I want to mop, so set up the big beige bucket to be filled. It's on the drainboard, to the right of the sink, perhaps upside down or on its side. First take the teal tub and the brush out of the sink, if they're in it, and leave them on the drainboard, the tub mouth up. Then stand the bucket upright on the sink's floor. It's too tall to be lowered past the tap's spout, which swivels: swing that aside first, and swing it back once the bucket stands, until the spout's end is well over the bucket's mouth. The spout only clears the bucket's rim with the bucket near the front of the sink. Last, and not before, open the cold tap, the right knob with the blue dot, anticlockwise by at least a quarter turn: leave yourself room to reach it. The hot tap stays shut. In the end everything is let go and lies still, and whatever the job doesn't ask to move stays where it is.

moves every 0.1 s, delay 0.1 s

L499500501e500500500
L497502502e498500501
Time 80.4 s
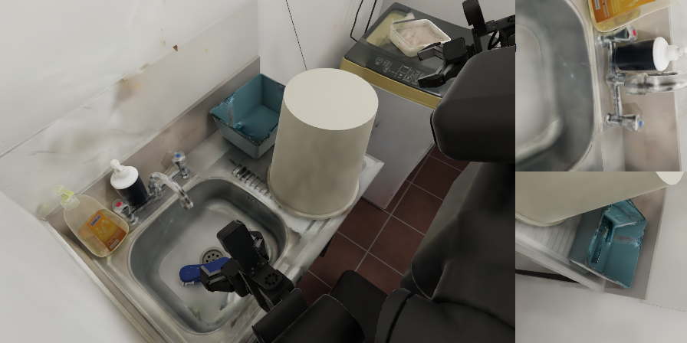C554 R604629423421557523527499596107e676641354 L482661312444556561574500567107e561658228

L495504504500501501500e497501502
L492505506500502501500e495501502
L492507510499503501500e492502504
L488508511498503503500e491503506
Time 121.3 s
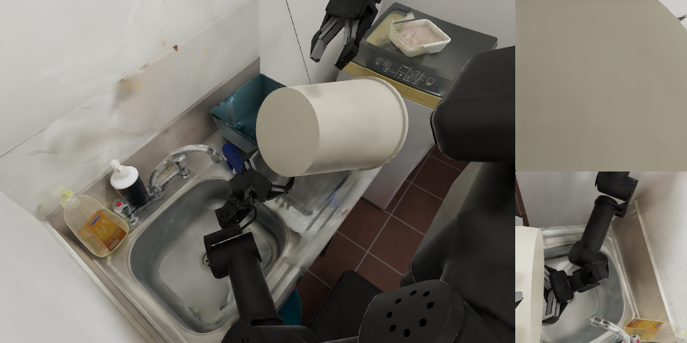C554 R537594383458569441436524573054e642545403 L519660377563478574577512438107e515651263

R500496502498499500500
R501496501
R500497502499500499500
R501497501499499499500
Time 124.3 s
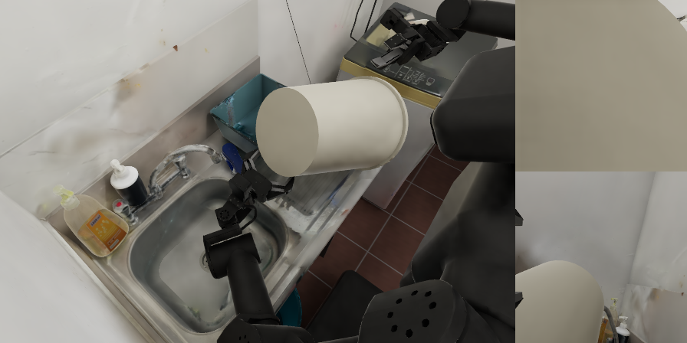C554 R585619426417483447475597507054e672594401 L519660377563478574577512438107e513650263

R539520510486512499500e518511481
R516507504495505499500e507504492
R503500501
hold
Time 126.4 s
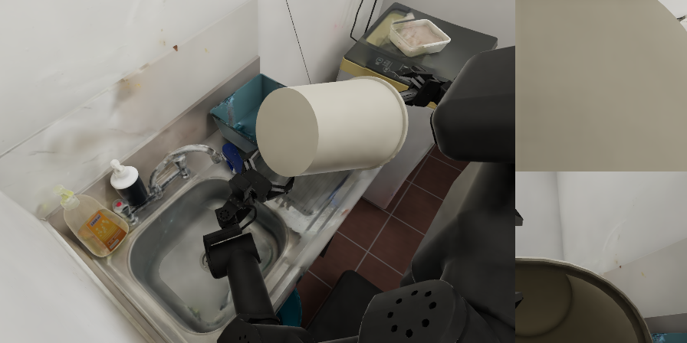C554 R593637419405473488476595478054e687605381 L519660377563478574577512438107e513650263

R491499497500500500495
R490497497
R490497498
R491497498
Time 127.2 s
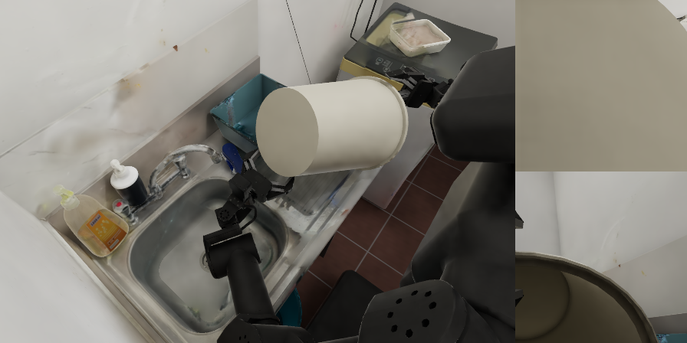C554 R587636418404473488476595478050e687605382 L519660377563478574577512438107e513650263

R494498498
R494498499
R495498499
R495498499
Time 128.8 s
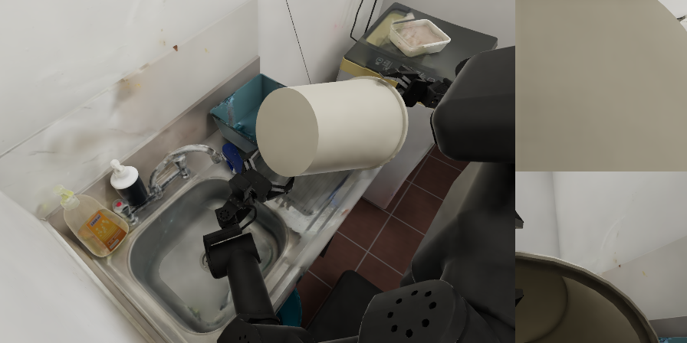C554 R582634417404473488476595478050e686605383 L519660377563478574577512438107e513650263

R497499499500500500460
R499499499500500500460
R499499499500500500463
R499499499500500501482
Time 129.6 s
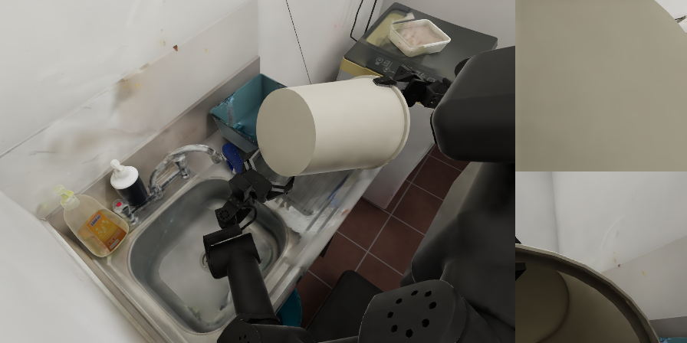C554 R582634417404474488477595479007e686605383 L519660377563478574577512438107e513650263

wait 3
R498494498501500499495
R496489497502500497495
R496486497502499496495
R496486497502499496495
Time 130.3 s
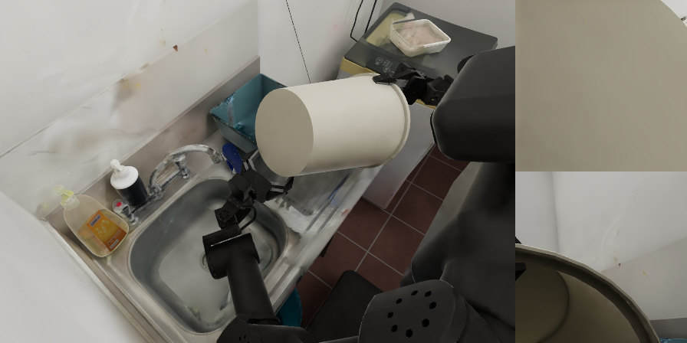C554 R580632417404477488479596480007e687604382 L519660377563478575578512438107e513650263

R498491498
R498491497502500498495
R496489496502500497495
R495486496503500497495
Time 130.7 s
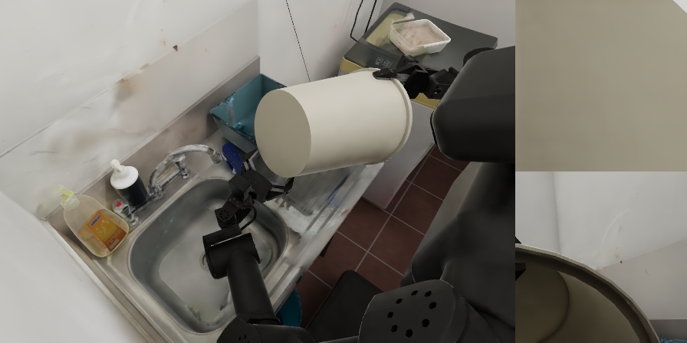C554 R579627416403481487484597482007e689602380 L519660377563478575577512438107e513650263

R495486497503500497495
R497490498502500497495
R497490498502500497495
R496488497502500497495
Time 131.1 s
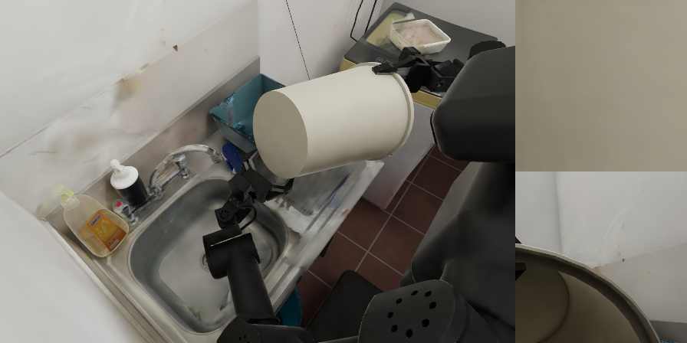C554 R577623414402486486488598486007e690601378 L519660377563478575577512438107e513650263

R495486497502500497495
R495486497502500497495
R496488498502501498495
R496488498502501498495
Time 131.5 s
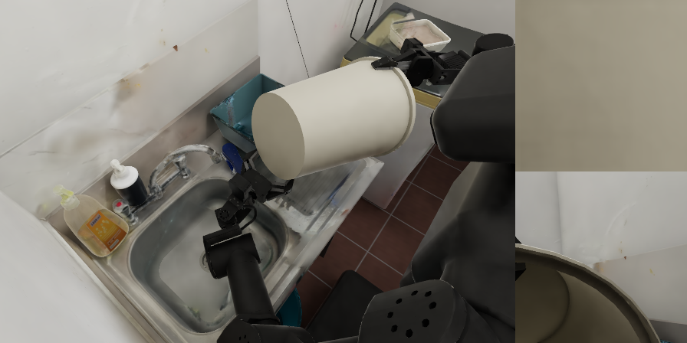C554 R575618413401492485493599489007e691599377 L519660377563478574577512438107e513650263

R496487498502500497495
R495485499503500497495
R495485499503501497495
R497488499
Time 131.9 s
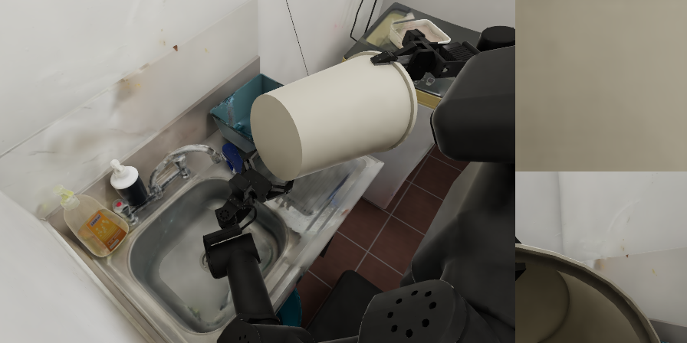C554 R573614411401497485498600492007e692598376 L519660377563478574577512438107e513650263

R497488499502501498495
R495487499502500497495
R494485498502500497495
R494485498502501497495
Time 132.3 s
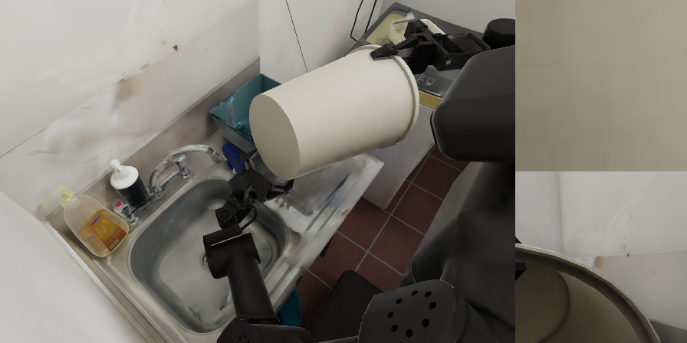C554 R571609410401503485503600495007e693596375 L519660377563478574577512438107e513650263

R496488498502500498495
R499493500
R500498502
R500499502
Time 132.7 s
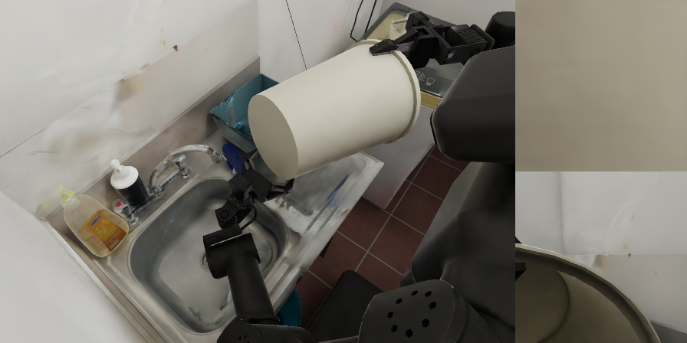C554 R570606409401505485505600497007e693595375 L519660377563478574577512438107e513650263

R500499502
R500499502
R500499502
R500499502
R500499502
R500499502
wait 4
L495506499496497500500
L491512497493494500500
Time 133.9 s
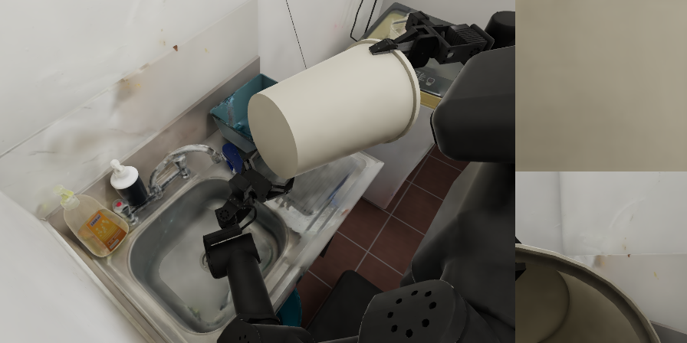C554 R569606409401505485505600497007e693595375 L519660377562479575578511438107e513650262

L491515494493495500500
L493514495494496500500
L494511497495496500500
L498506497497498500500
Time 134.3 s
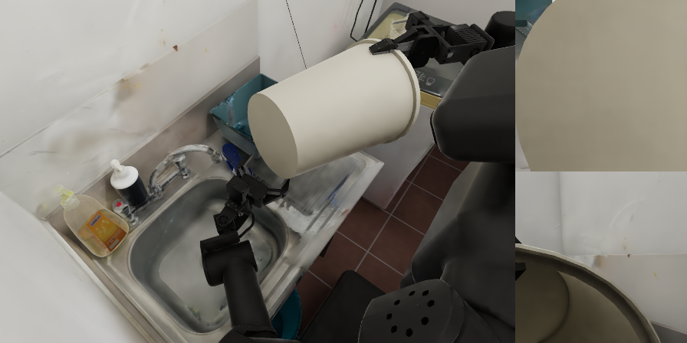C554 R569606409401505485505600497007e693595375 L514665376556486581583506444107e511650257

L499506498498499500500
L498506498498498500500
L497508498497497500500
L497508497497498500500
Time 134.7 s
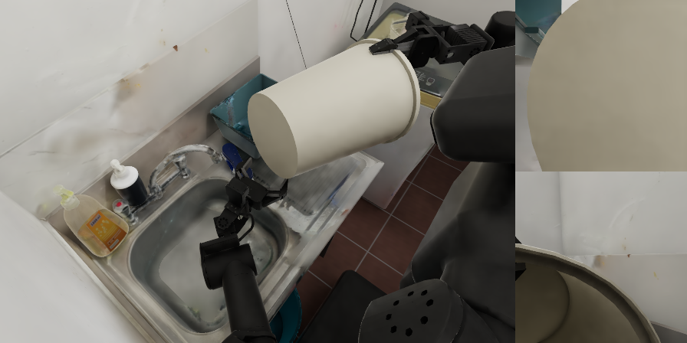C554 R569606409401505485505600497007e693595375 L513667376554488584584505447107e511649255

L497507498497498500500
L498505498497498500500
L500503498
L501502499
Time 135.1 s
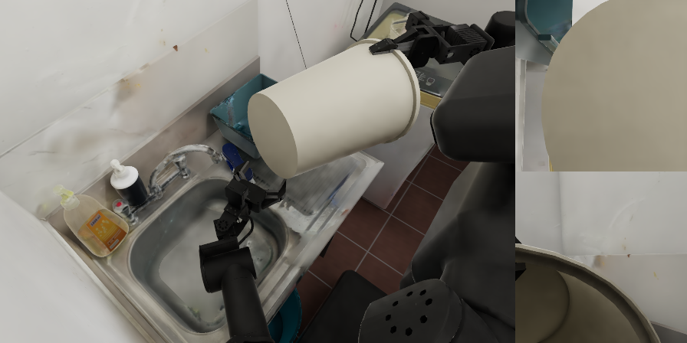C554 R569606410401505485505600497007e693595375 L512669375551491586586503449107e511649253

L501502500
L501502500
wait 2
L504501499e502501500
L511501498500503499500e505504498
L521499497499505499500e511507497
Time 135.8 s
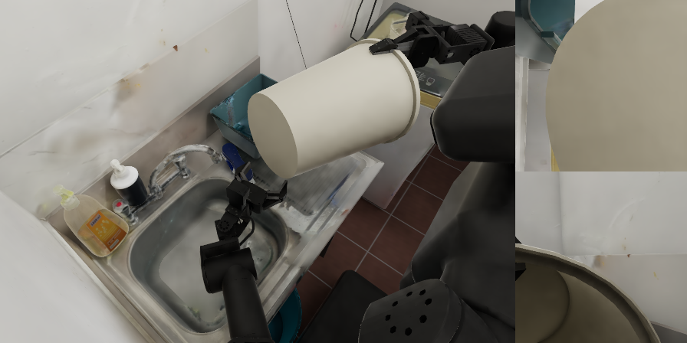C554 R569606410401505485505600497007e693595375 L513670375552492585585502448107e511650252

L529497496498506499500e517510493
L535495493498507498500e523513490
L536495489498506498500e528514488
L533495485497505499500e533515484
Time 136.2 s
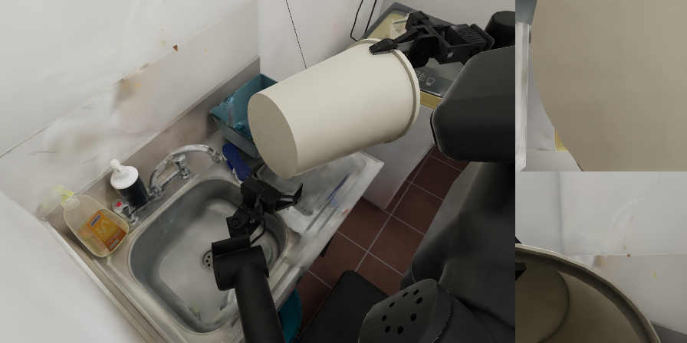C554 R569606410401505485505600497007e693595375 L526669372560495580580500440107e518654250

L527497480494504500500e537514481
L517498476492501501500e541513479
L506501470491497501500e545510476
L497505463488493501500e549507474
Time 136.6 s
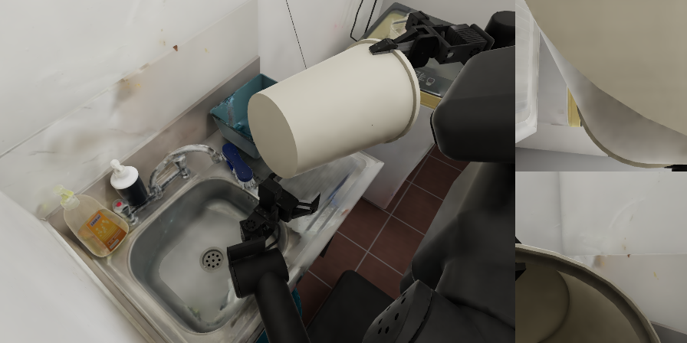C554 R569606410401505485505600497007e693595375 L535670362564507577577494437107e535659241

L488511455484490501500e550503472
L480513446482487500500e551498472
L475515437480484499500e551493471
L474516429478482498500e550489472
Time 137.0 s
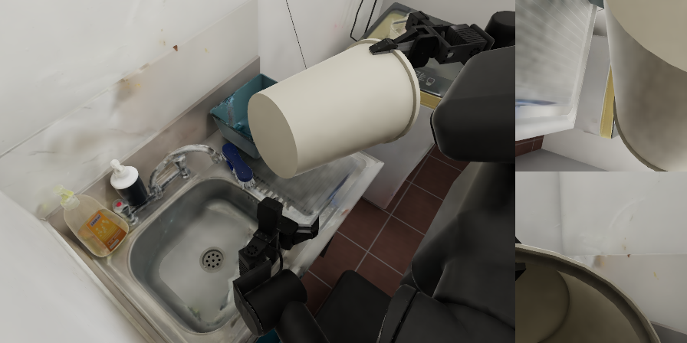C554 R569606410401505485505600497007e693595375 L529675345553526581585482450107e552659232

L476514422477480498500e549485473
L479509417477478497500e547481474
L485504417478478497500e543478476
L489500421480479497500e538477479
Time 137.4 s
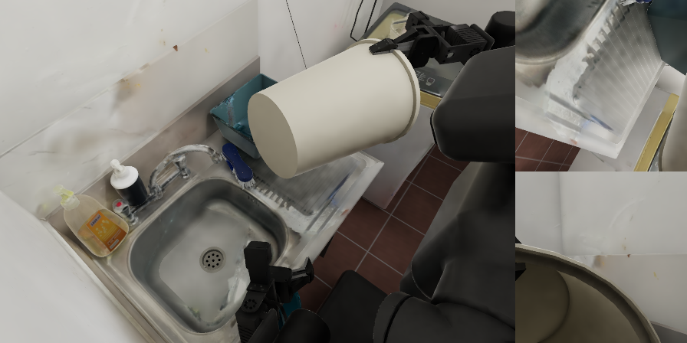C554 R569606410401505485505600497007e693595375 L520680313531552580594468485107e571653222

L494495428482481498500e533478482
L497492437484483498500e527479485
L500490450488486499500e521482489
L500491464491490500500e516486492
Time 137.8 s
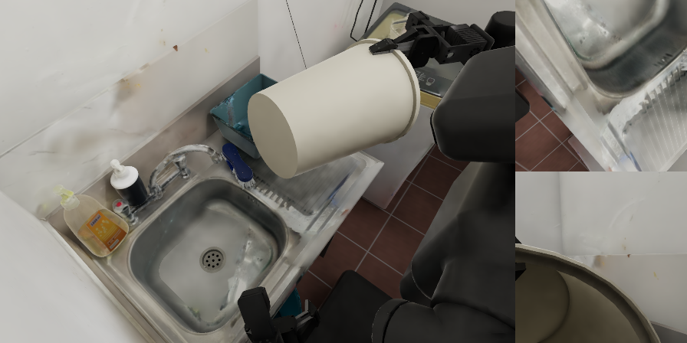C554 R569606410401505485505600497007e693595375 L517679285513570570592465518107e583645215

L501494479495495500500e508492495
L500497492e503497498
L500499498
hold
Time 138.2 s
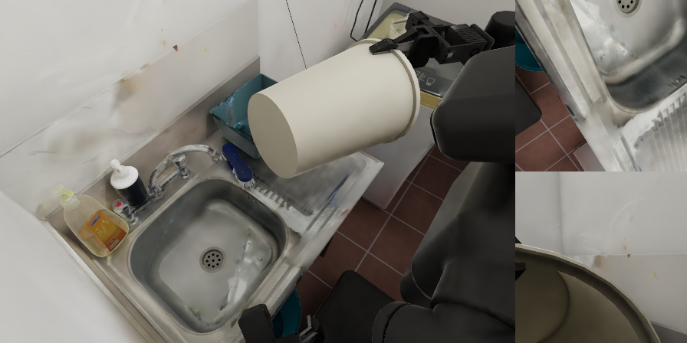C554 R569606410401505485505600497007e693595375 L517677278508574566590466526107e587642213

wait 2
Re501501499
Re500503498
R500500499e500507498
R500499499500500501495e500511498
R499499498500500502495e499514498
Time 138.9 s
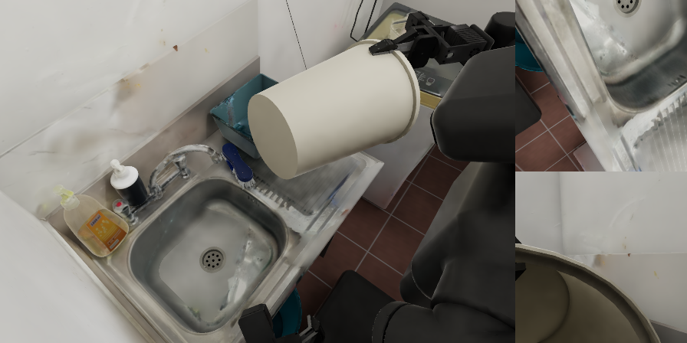C554 R569606409401504485505600496007e692597375 L517677278508574566590466526107e587642213

R498499497500499502495e497518499
R497500496500498503495e495522500
R495498495500497504495e493525501
R493499495500497503495e491528502
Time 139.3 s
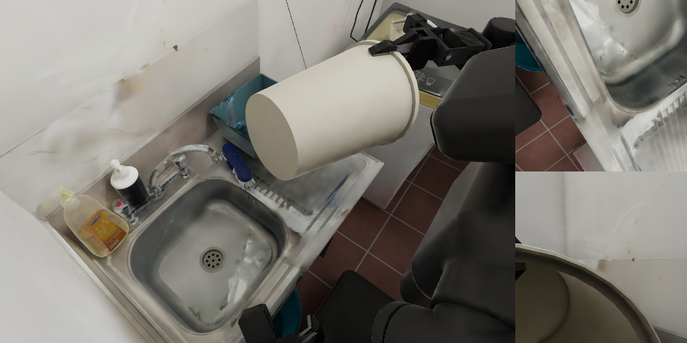C554 R569606408401501483502600496007e691603375 L517677278508574566590466526107e587642213

R491498493500496504495e489530502
R489496491500495504495e486532504
R486495488501494504495e483533506
R483492486501493506495e479533507
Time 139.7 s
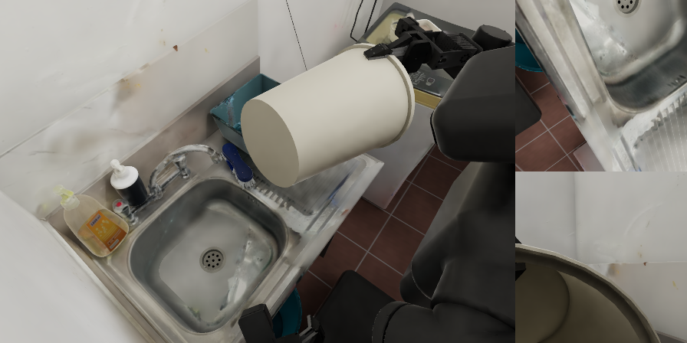C554 R565606405403498477499600496007e687614376 L517677278508574566590466526107e587642213

R481491483502492506495e475533510
R479491480503491505495e471532512
R476489476504489506495e467530515
R475487474505488506495e463527518
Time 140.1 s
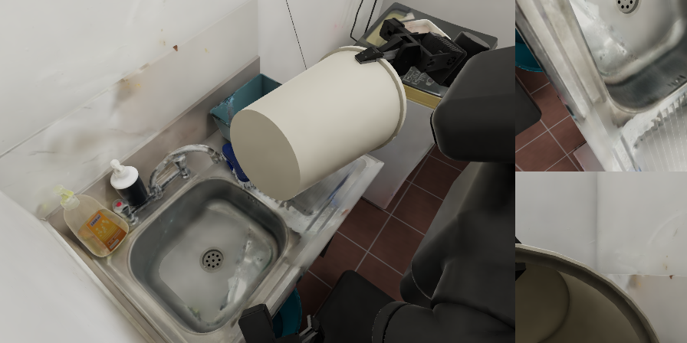C554 R558603397406493466493600498007e677626380 L517677278508574566590466526107e587642213

R474485471507488505495e460523519
R473483468509487505495e457519521
R474482465510486505495e454515523
R475482463512485505495e452510524
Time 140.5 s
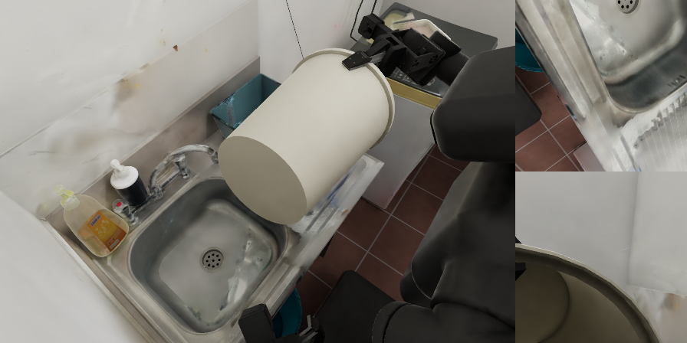C554 R548599386414492449487599506007e662634387 L517677278508574566590466526107e587642213

R476482462513485505495e450504524
R477483461515486504495e450499524
R479484460517486503495e450493524
R482485460518486503495e451488524
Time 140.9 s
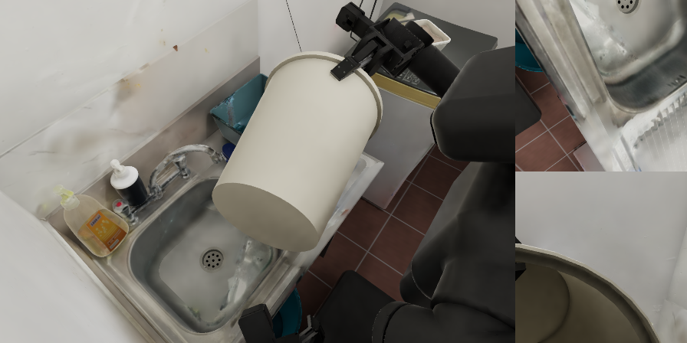C554 R540594371426499432480596521007e644635396 L517677278508574566590466526107e587642213

R484486462519487504495e452483522
R486489464520488503495e455479520
R487492466521490503495e457475519
R489494469521491503495e461472517
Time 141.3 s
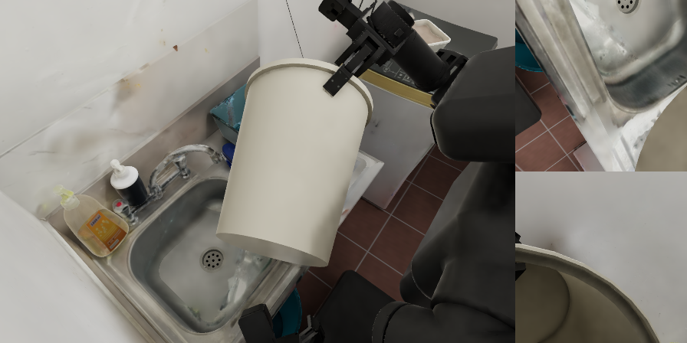C554 R534590355440518422470585542007e625628405 L517677278508574566590466526107e587642213

R490497473522492502495e463470515
R490499477522493502495e466468513
R492499481520494502495e470468510
R492500485520495502495e474468508
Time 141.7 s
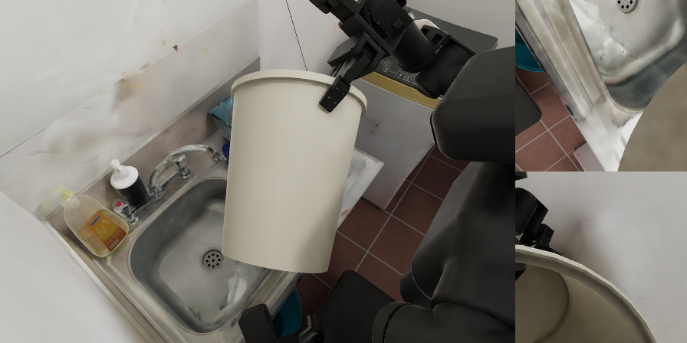C554 R531590345447538424463570561007e613617410 L517677278508574566590466526107e587642213

R493501488519496502495e477469507
R493501491517497502495e481471505
R494502494515498502495e485474504
R494502496514499502495e487477503
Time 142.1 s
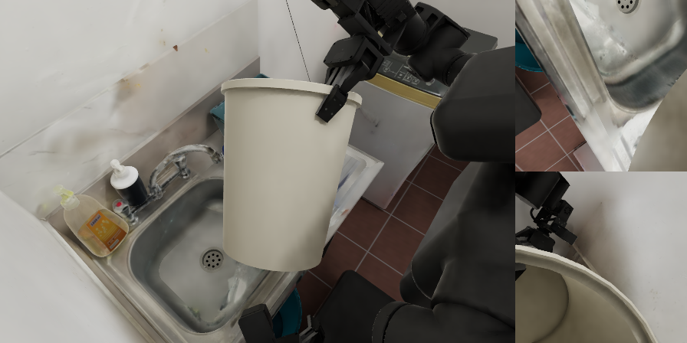C554 R529591342450551430458557571007e606608412 L517677278508574566590466526107e587642213

R495501498512499501495e489481502
R495501499509500501495e492485501
R496500500506500501495e495491501
R497500501504501501495e497495500
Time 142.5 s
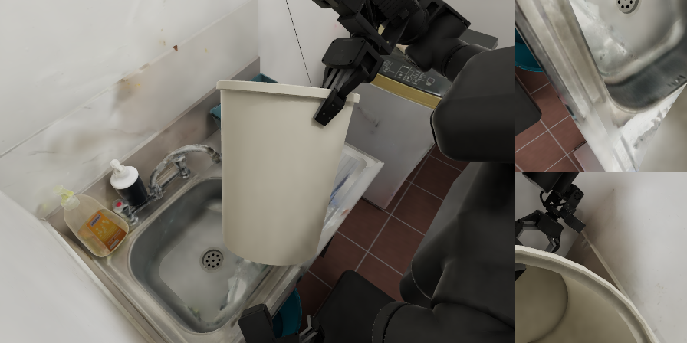C554 R528591341451559435456548576006e603602413 L517677278508574566590466526107e587642213

R497500500
R498501500
R498501501
hold
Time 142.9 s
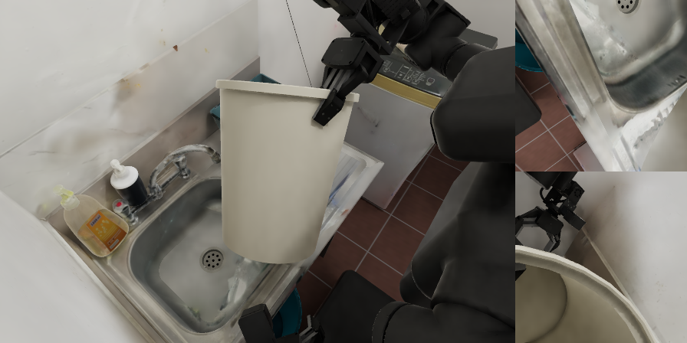C554 R528591341450559437457546577006e602601412 L517677278508574566590466526107e587642213

hold
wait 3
R499500499e499500500
R496500496500499501495e496498499
R492501491500498501495e493496498
